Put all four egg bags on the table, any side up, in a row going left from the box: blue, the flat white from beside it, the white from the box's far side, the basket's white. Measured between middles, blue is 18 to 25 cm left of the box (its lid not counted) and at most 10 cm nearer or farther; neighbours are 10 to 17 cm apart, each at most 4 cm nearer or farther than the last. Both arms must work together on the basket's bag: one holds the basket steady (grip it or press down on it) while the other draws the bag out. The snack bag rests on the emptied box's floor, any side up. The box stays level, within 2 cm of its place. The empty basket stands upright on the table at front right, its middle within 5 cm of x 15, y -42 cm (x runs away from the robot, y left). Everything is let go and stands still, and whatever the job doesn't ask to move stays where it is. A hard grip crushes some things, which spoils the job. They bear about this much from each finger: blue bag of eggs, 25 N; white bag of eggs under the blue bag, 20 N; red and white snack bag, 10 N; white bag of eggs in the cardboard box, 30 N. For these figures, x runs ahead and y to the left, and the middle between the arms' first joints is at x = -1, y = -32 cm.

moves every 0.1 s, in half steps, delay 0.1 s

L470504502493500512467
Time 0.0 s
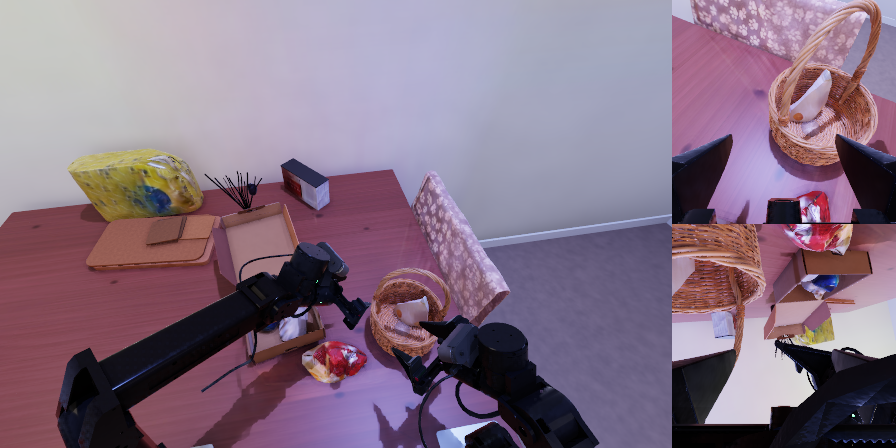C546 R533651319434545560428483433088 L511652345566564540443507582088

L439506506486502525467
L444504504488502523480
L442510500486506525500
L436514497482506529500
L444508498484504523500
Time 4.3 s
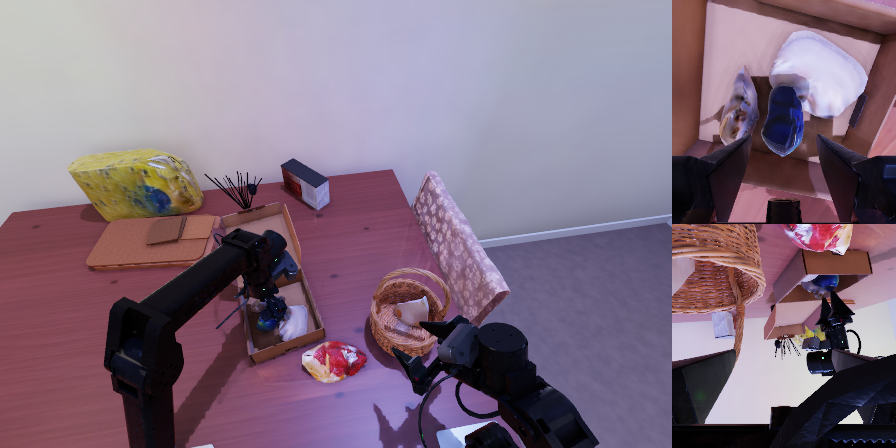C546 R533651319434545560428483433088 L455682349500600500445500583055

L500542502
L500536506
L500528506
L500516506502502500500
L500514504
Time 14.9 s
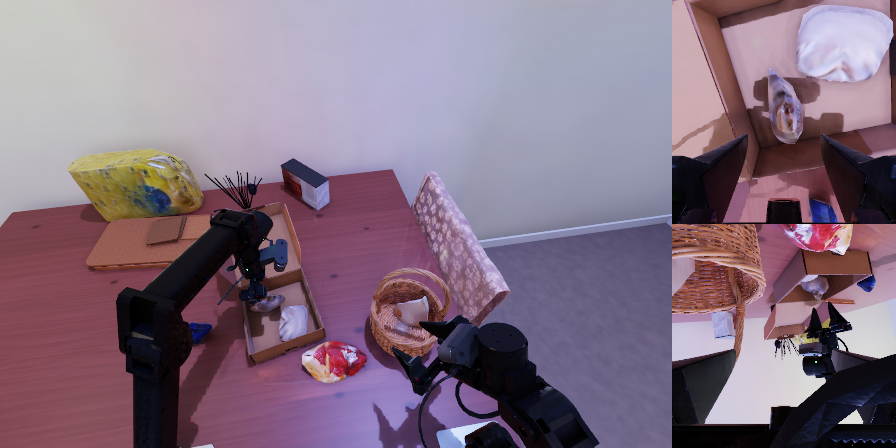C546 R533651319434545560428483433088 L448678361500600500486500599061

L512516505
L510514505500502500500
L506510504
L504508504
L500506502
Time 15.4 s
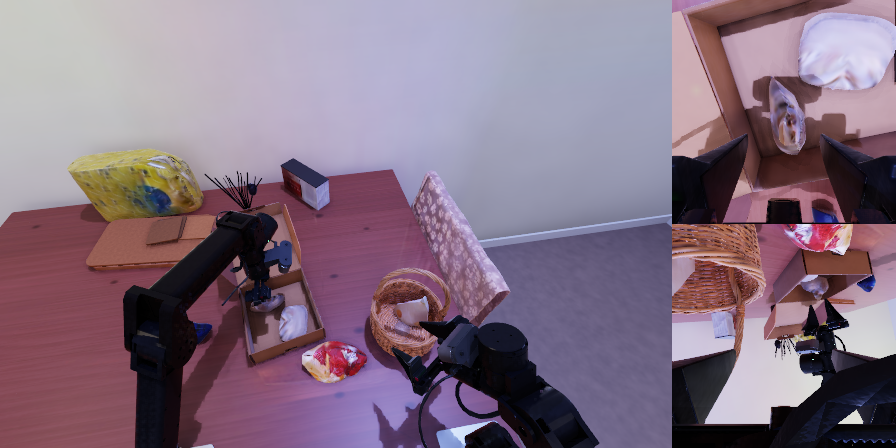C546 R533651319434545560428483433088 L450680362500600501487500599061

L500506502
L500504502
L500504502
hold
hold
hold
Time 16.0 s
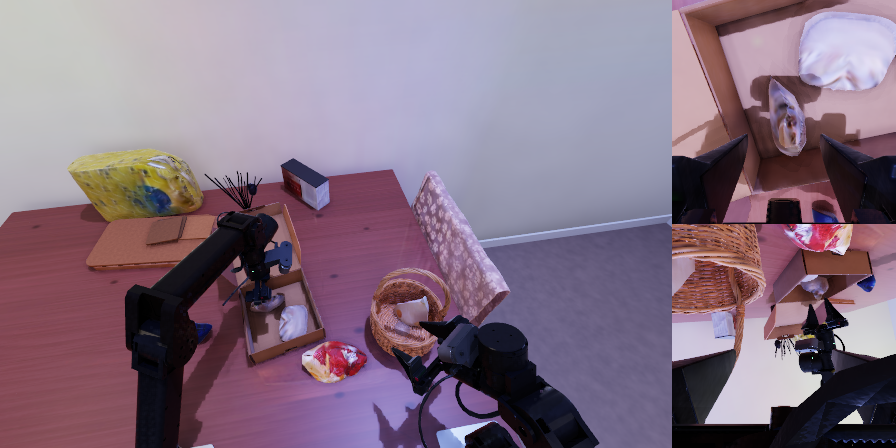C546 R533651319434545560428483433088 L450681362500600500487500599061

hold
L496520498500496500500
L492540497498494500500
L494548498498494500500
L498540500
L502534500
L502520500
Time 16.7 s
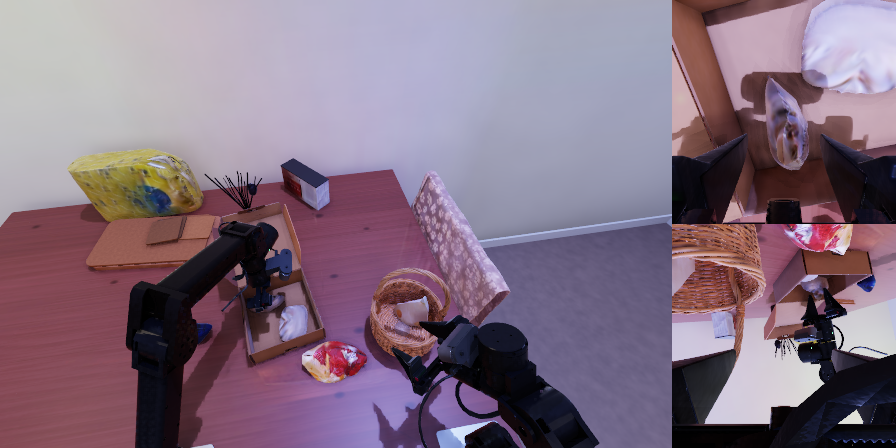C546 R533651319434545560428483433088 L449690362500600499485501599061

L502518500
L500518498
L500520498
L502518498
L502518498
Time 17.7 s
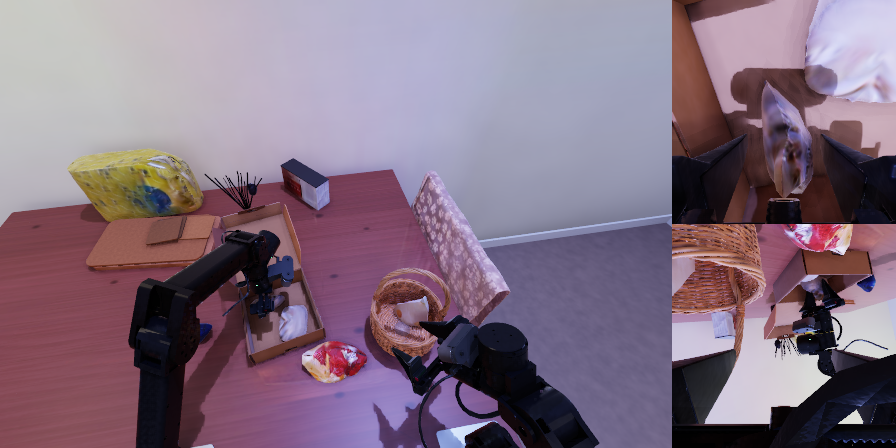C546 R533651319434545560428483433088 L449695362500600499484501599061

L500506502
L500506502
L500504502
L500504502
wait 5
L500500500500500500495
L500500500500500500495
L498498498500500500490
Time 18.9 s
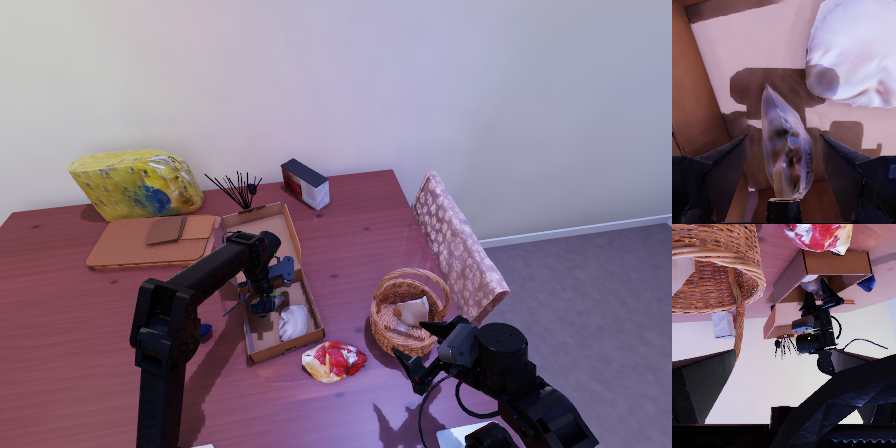C546 R533651319434545560428483433088 L450696362500600500485500599057

L498498496500500502490
L498496496500500502490
L500494498500500502490
L500496498500500502490
L500496500500500500490
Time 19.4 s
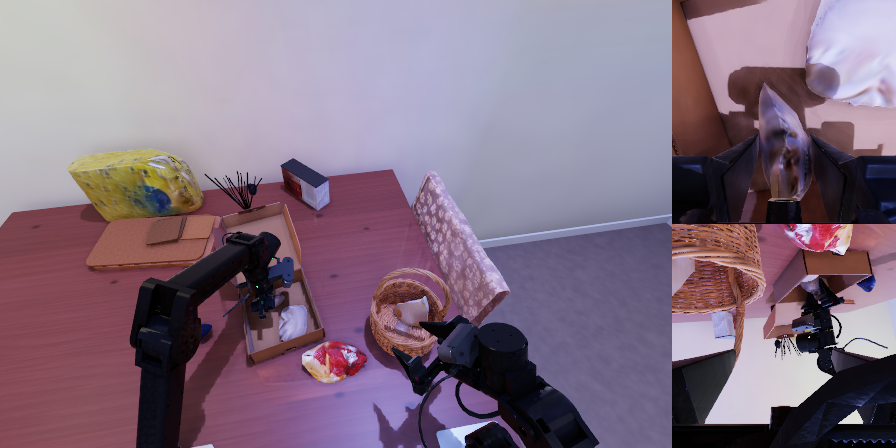C546 R533651319434545560428483433088 L449697362500600499484501599039

L500496502502500500490
L500496502502500500490
L500496502502500500490
L500498500500500500490
L500500500500500500490
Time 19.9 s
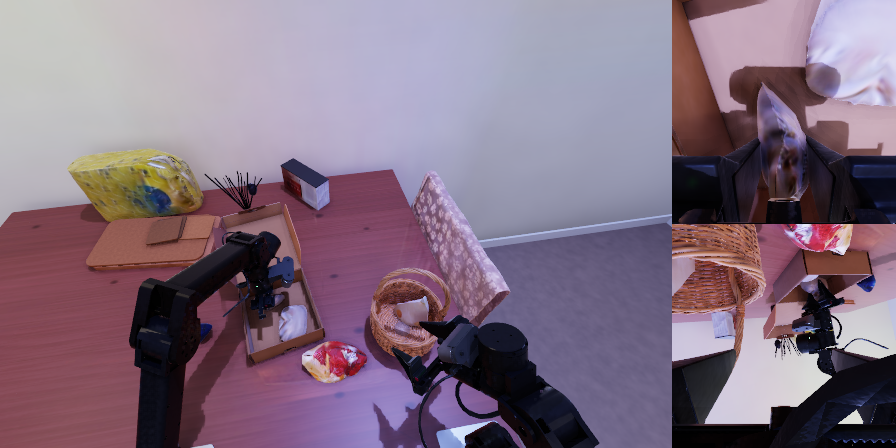C546 R533651319434545560428483433088 L449696362500600500484500599032

L500500500500500500495
L500500500500500500495
L500500500500500500495
L500500500500500500505
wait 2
L502456500
L504410500
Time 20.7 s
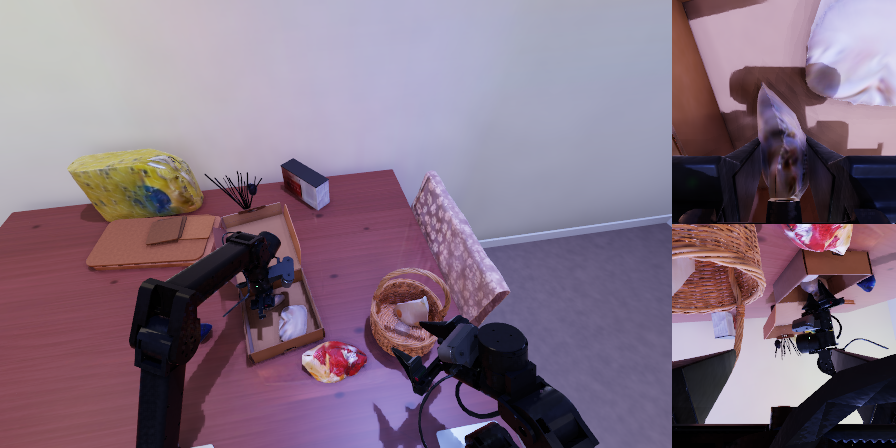C546 R533651319434545560428483433088 L449694362500600500484500599032

L498382498
L489384489498496500500
L459430479494490502500
L434468473494486502500
L422490476496484502500
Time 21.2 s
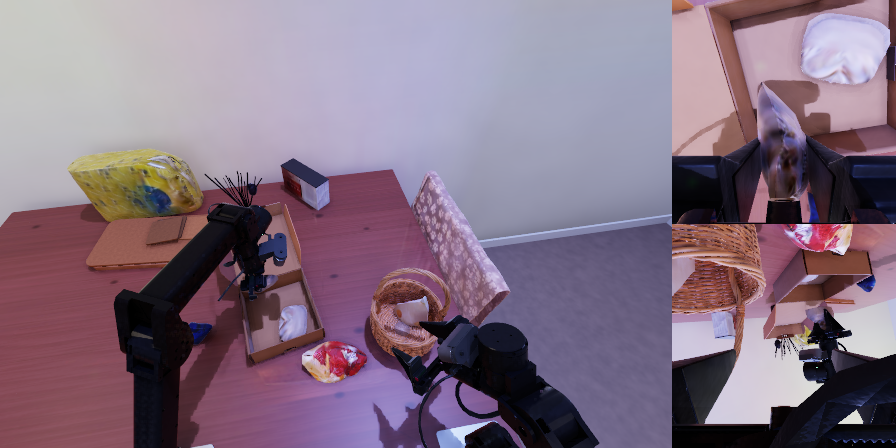C546 R533651319434545560428483433088 L444673361500600500480500598032

L423496480498486500500
L427498485500488500500
L427500485500488500500
L455502491500492500500
L453500489500492500500
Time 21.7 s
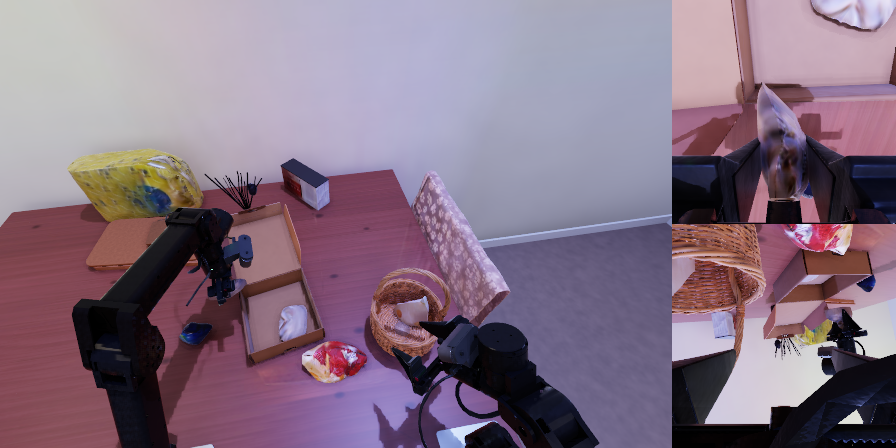C546 R533651319434545560428483433088 L427672357499600499467500594032

L445502486500492498500
L425500482500488498500
L453500491502492498500
L457500489500492498500
L447502486500492498500
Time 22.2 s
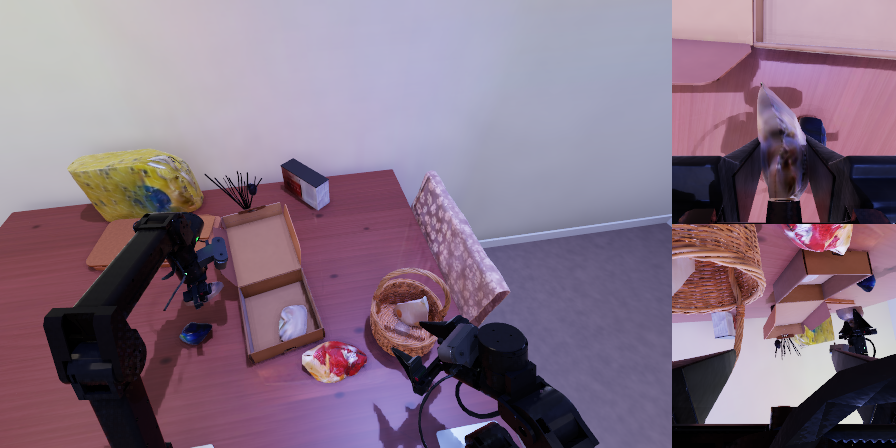C546 R533651319434545560428483433088 L415672354499600500460500591032

L425502482500486500500
L423500482500486500500
L427500483500488500500
L425502480500488500500
L453502487500494500500
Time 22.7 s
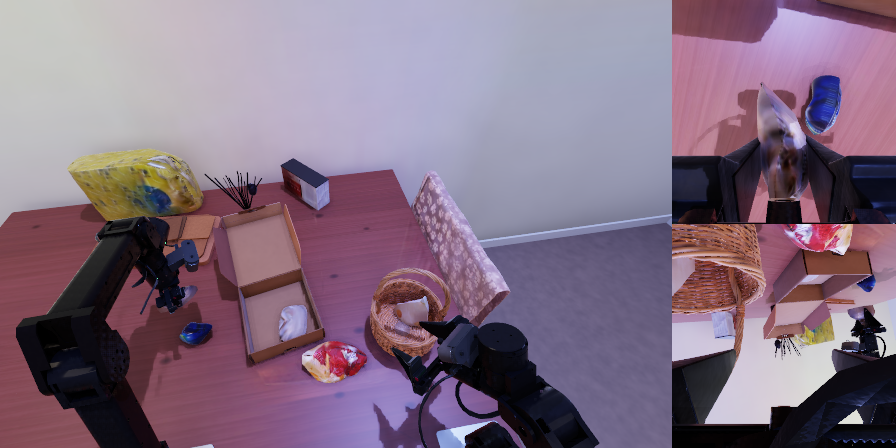C546 R533651319434545560428483433088 L396672349500600499447500585032

L455500489500494500500
L445500486500492498500
L425500482500486498500
L453502489500492498500
L457502489500494498500
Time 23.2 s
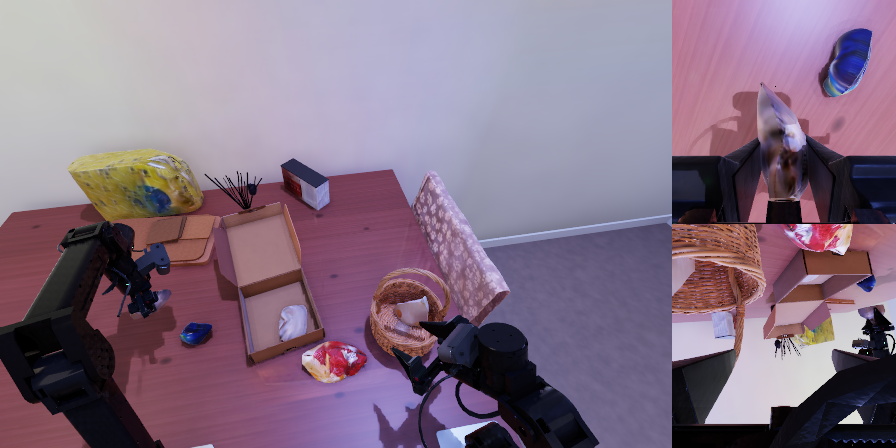C546 R533651319434545560428483433088 L382672346499600500439499580032

L447502488500492498500
L425502482500486498500
L453502487498492498500
L459502487498494498500
L447502486498492498500
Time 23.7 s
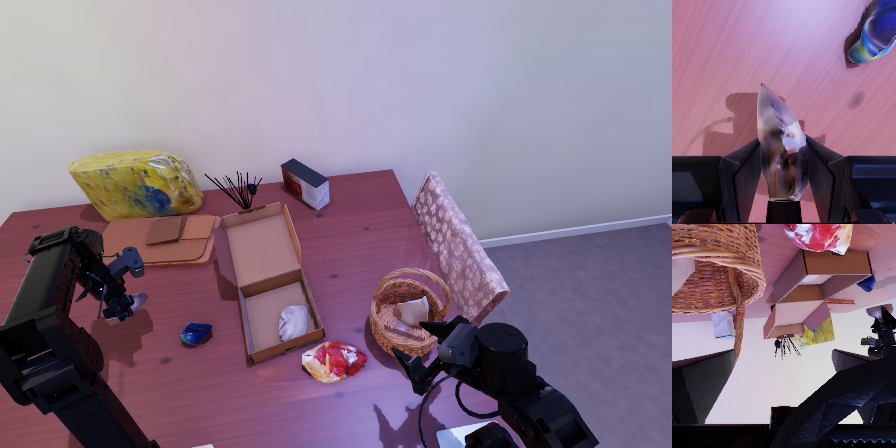C546 R533651319434545560428483433088 L371672344499600500434499575032

L427502481500488498500
L453502487500492498500
L457502487498494498500
L447502488498492498500
L427504481498486498500
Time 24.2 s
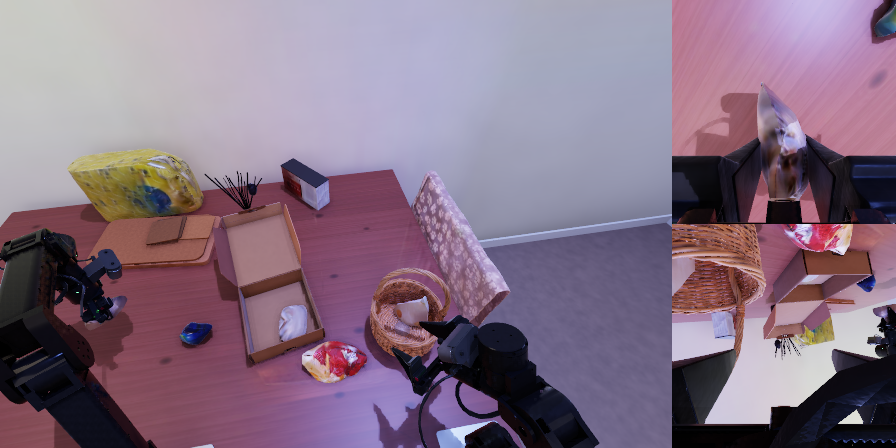C546 R533651319434545560428483433088 L356672341499600500427499568032

L453504483498492498500
L465524487498494498500
L463542491500494498500
L451550488500492498500
L467560492
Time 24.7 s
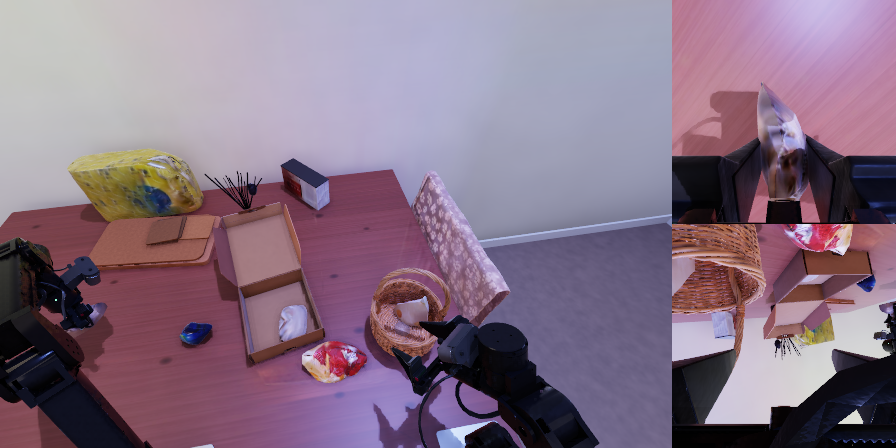C546 R533651319434545560428483433088 L344678337500600499421500561032

L488564497
L502562504
L500552506
L498536504
L500530504
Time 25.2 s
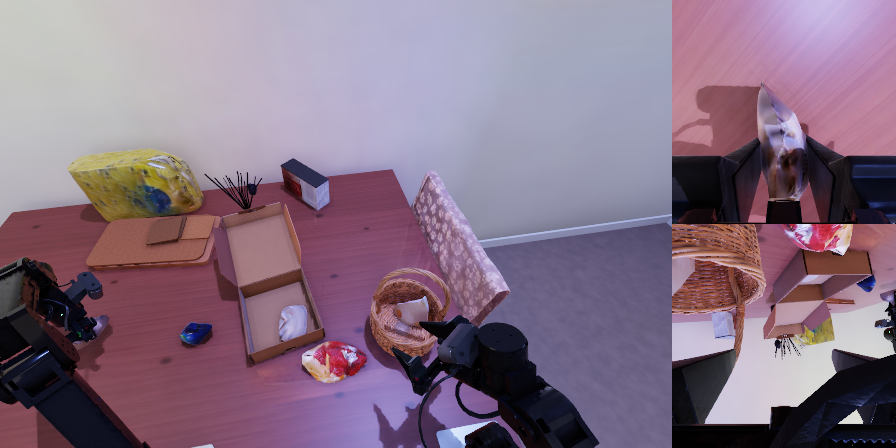C546 R533651319434545560428483433088 L342689336500600499420500560032

L502528502
L502526500
L502524500
L502522502
L502522502
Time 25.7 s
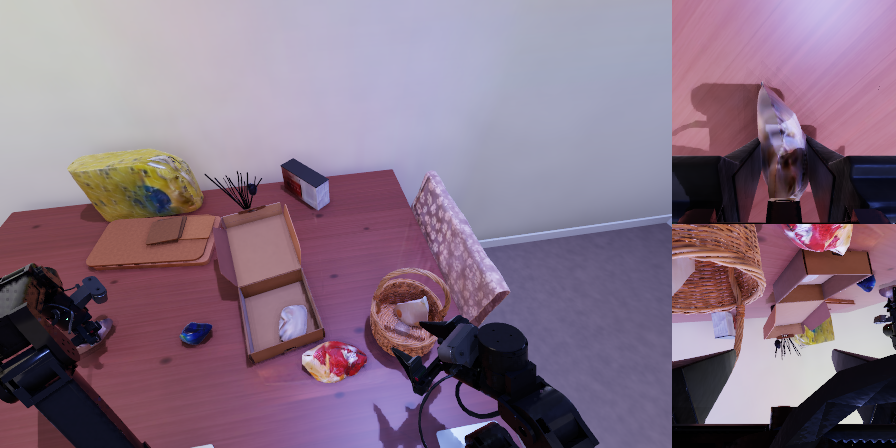C546 R533651319434545560428483433088 L342694337499600500420500560032

L502522500
L504518500
L504512500
L502508500
L504506500
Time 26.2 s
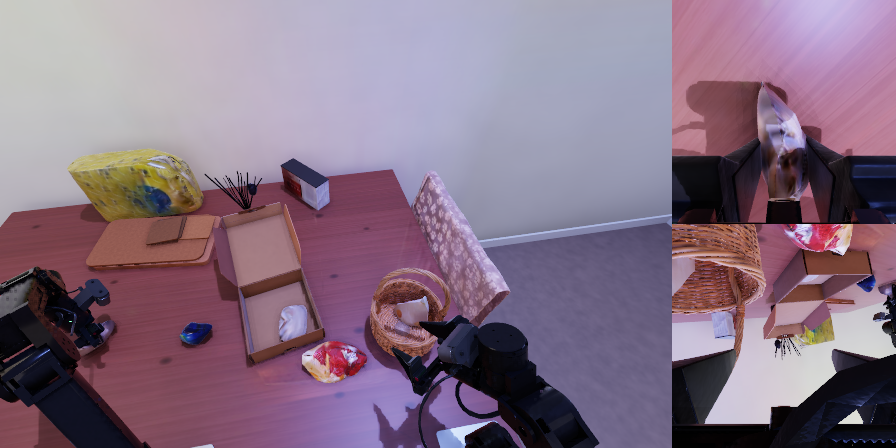C546 R533651319434545560428483433088 L342696337499600500420500560032

L504506500
L502504500
L502504500
hold
hold
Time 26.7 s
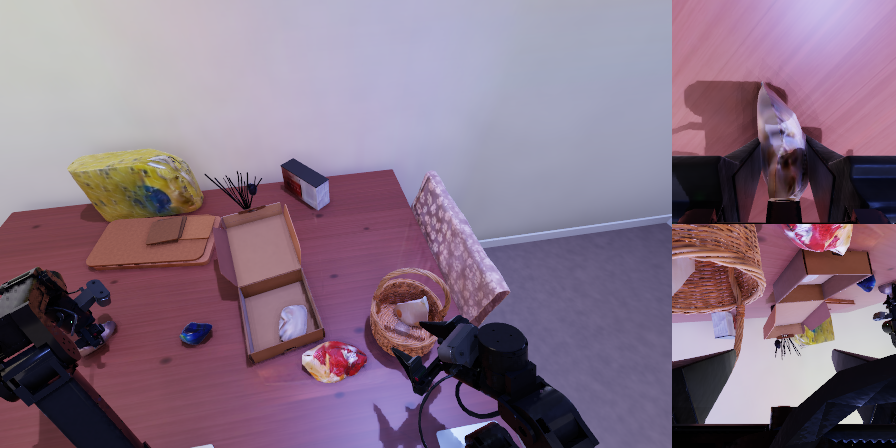C546 R533651319434545560428483433088 L342697337500600499421500561032

hold
hold
L500500500500500500540
L500500500500500500540
L500500500500500500540
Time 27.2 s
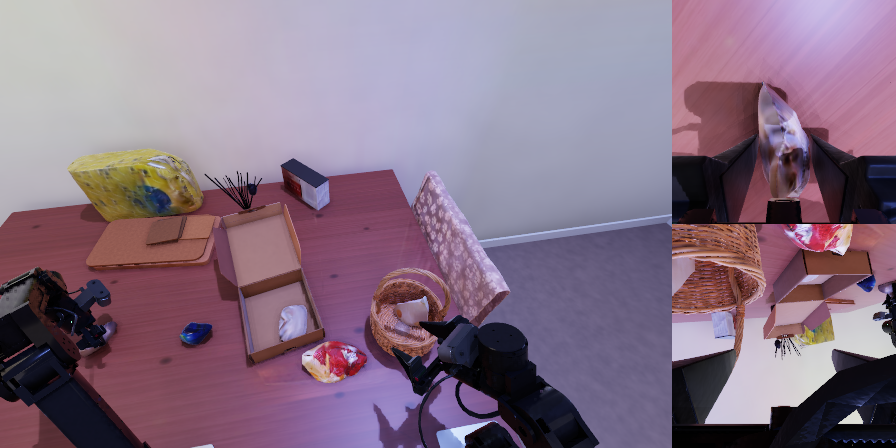C546 R533651319434545560428483433088 L342697337500600500421501561063

L500500500500500500524
L500500500500500500511
hold
hold
hold
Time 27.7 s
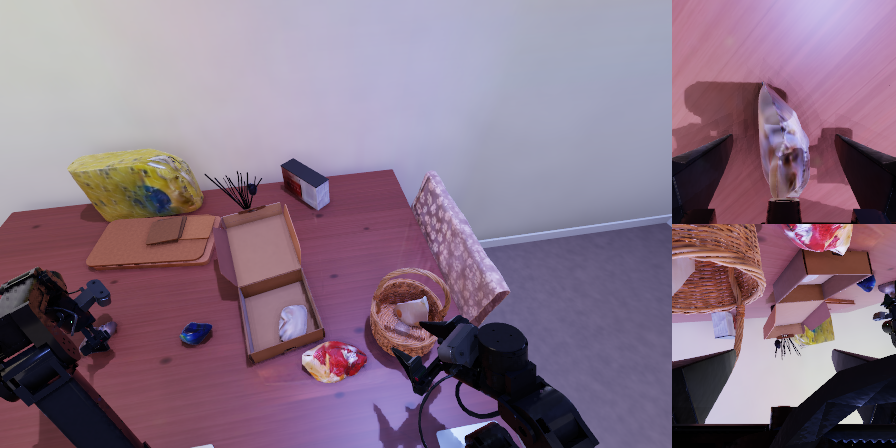C546 R533651319434545560428483433088 L342697337500600500421500561087

hold
L500454500
L500408500
L516382499500496500500
L536384497498494498500
L562426499496490496500
L576462502496486496500
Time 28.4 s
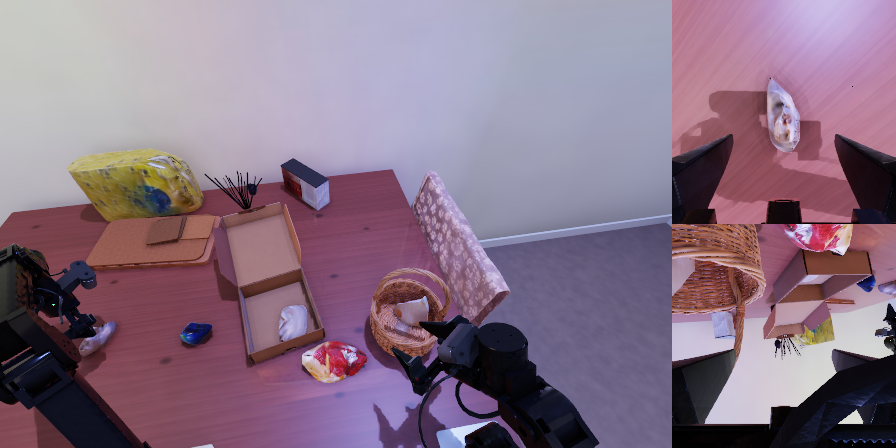C546 R533651319434545560428483433088 L347675338499600501420499560087

L580480504498484496500
L578488506500482498500
L576492508500480498500
L576496510500480500500
L548498507500486500500
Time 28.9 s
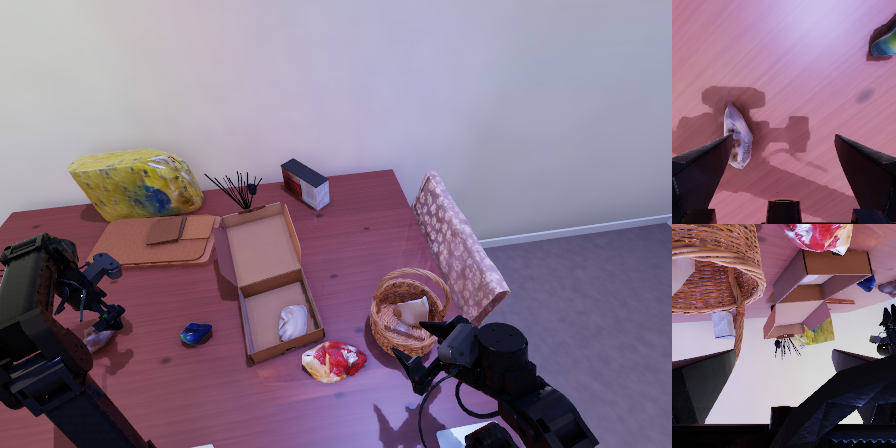C546 R533651319434545560428483433088 L366673339502600498414503550087

L548496507502486500500
L558498506502484500500
L576496508500482500500
L549496510502488500500
L546498507502486500500
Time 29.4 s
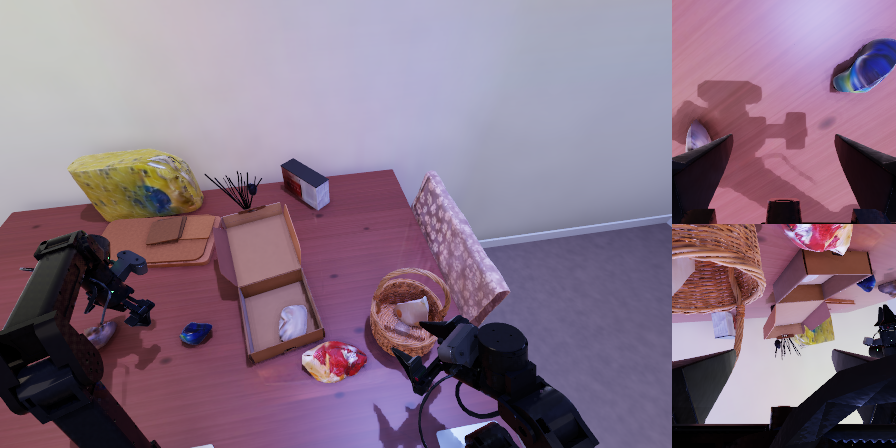C546 R533651319434545560428483433088 L380673341504600498410504544087

L556498506502484500500
L576496510500482500500
L550496508502486500500
L546496505502486500500
L556496506500484500500
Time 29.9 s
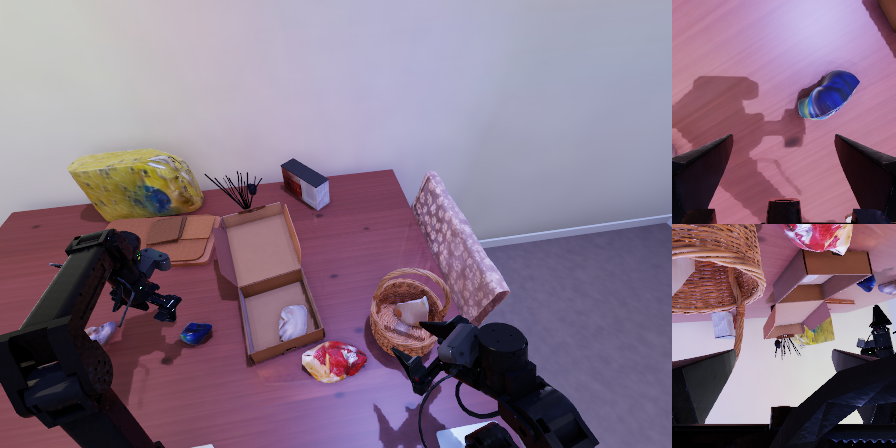C546 R533651319434545560428483433088 L393673341505600499406505535087

L576496510500484500500
L550498506500486500500
L546496505502484500500
L556496508502482500500
L576496510502484500500
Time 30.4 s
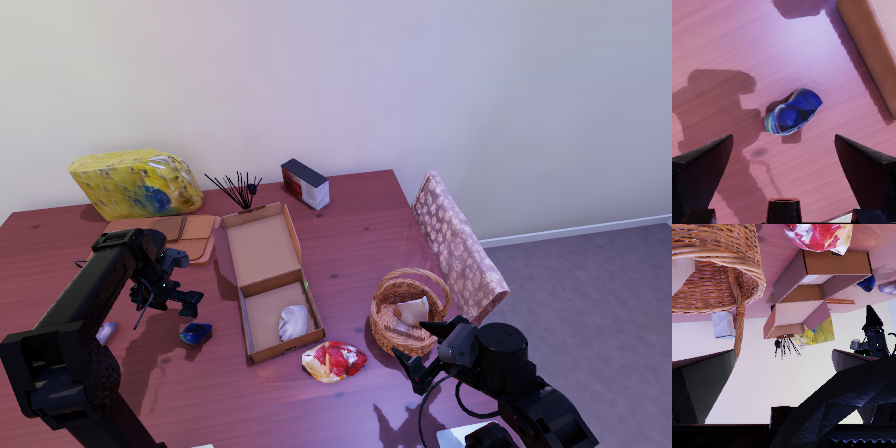C546 R533651319434545560428483433088 L407672343506600499404506526087

L548498507502488500500
L544498507502486500500
L554498508502482502500
L576496510502482500500
L548496507502486500500
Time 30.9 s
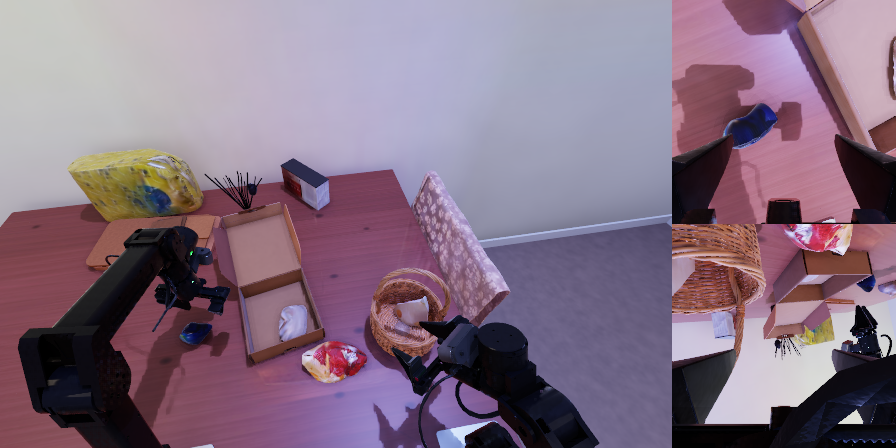C546 R533651319434545560428483433088 L423673344507600499402507518087

L543496509502486500500
L555496512502484502500
L575496514502484502500
L547496509502486502500
L543496511502484500500
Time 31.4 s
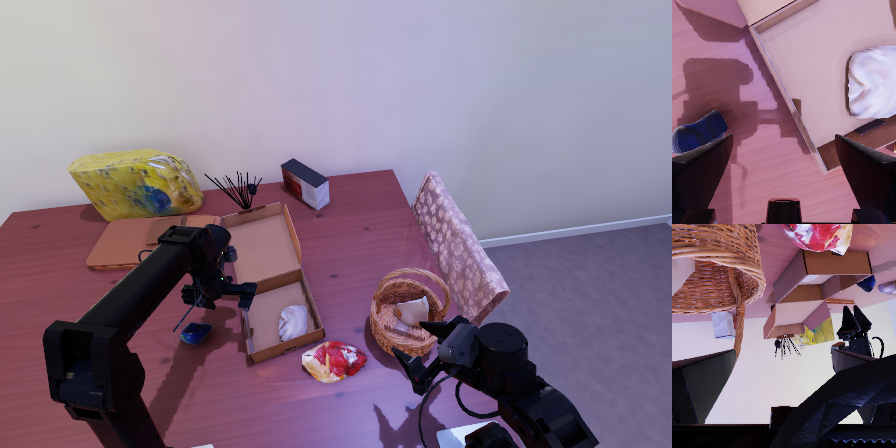C546 R533651319434545560428483433088 L437673345508600498401508510087

L553496512502484500500
L573498513502484500500
L547498509502488500500
L543498511504486502500
L555496512504482502500
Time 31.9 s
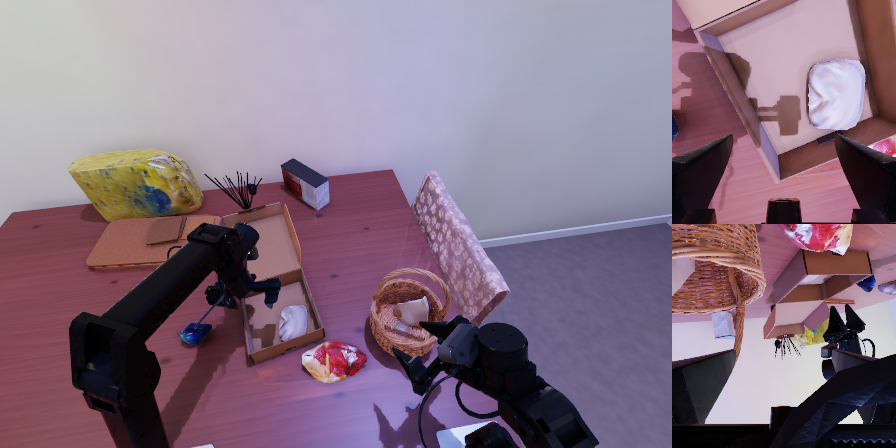C546 R533651319434545560428483433088 L449673347510599499401510500087

L573498513504482502500
L545498511502486502500
L537514511502486502500
L543528511502486502500
L555536512504486502500
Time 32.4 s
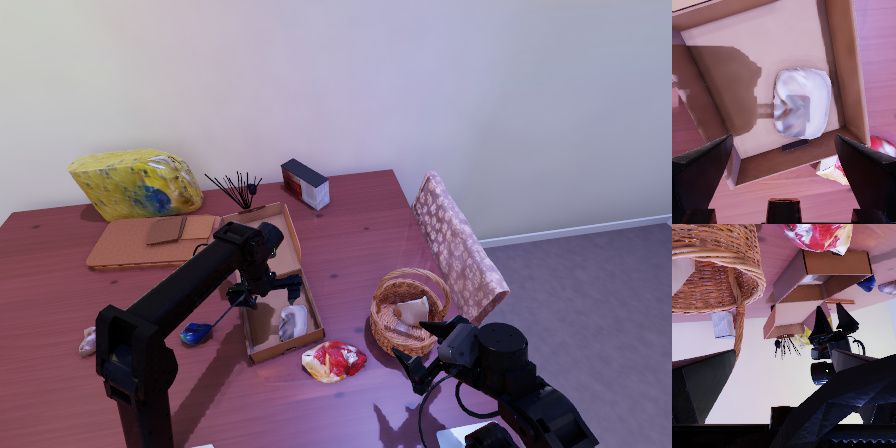C546 R533651319434545560428483433088 L463675348511599499401511491087

L535522513504490502500
L513524513506492502500
L501530510504494502500
L497534510504496502500
L499530510
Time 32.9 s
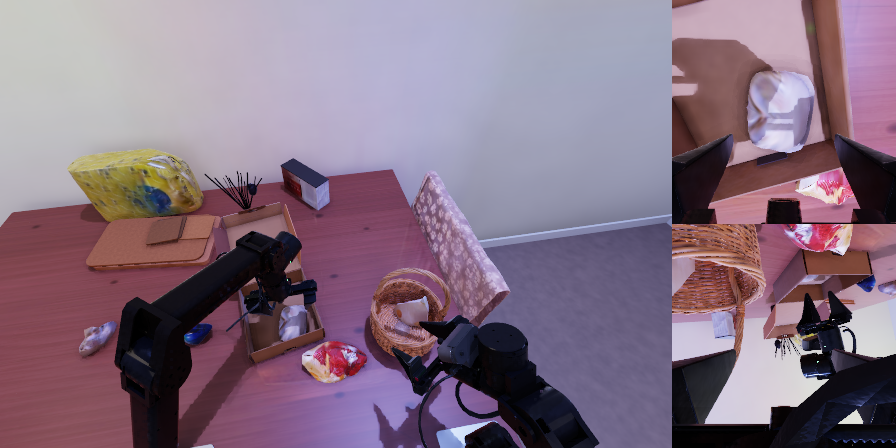C546 R533651319434545560428483433088 L469683348511599499401511488087

L499524508
L499518508
L499516508
L499516508
L500516506
